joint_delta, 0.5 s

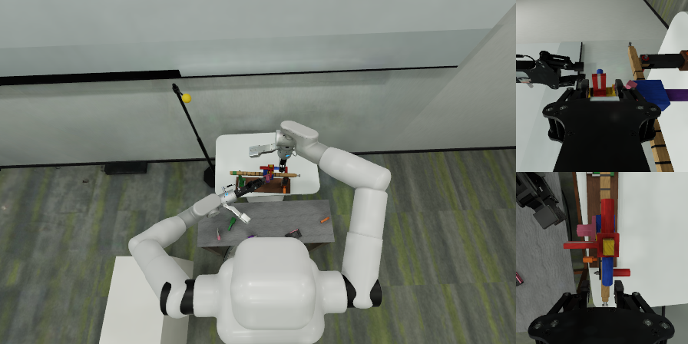R joints 104 14 -122 -68 49 44 56, 499 -87 298, 2 4 -100, 100 -9 2, 27. L joints -43 40 87 -75 48 -17 35, 445 2 250, 43 -90 -4, 0 5 -100, 35. Camera 37 14 1368, 38 0 -93, -4 -100 -2

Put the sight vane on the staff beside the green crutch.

R532730571260548446385511 L426607526390535441357494
